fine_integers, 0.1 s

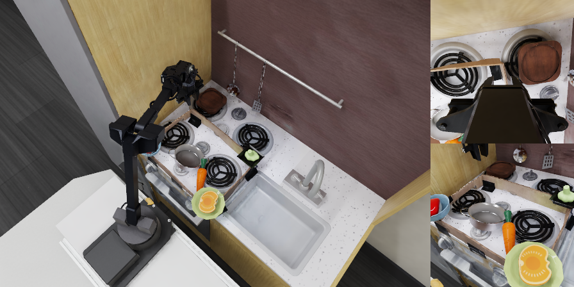R 378 166 179, 10 6 -99, 98 -15 9, 23. Camera -37 -301 946, 38 34 -86, 67 -75 1
37794,16599,17937,23574,20316,1804,2334

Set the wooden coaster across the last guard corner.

41655,16435,15162,22280,21193,1214,2210
